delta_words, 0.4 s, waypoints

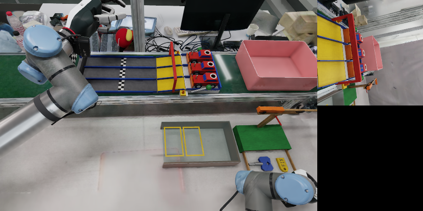R 569 796 105, -24 94 25, 97 24 5, 34, tips -20 113 195, -19 162 196, -17 126 121, -38 126 106, -58 118 91. L -112 357 622, 98 -15 12, -12 0 99, 49, tips 6 104 197, 3 167 198, 8 123 121, 30 123 107, 51 116 93. Camera 823, 4 85 52, 100 -5 0

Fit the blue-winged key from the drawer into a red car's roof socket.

R right 20 up 60 away 10 ccw 10 open 27t500495502i501505502m500500500r500500500 L right 0 tipleft 1 open 9t500501500i500499500r500500500
